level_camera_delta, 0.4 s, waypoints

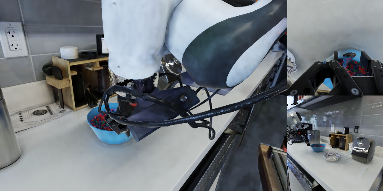R -10 257 375, 1 90 44, -80 27 -53, 46. Camera 339, 2 40 92, 100 -5 0

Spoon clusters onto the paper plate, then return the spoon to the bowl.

R504505500499499502488
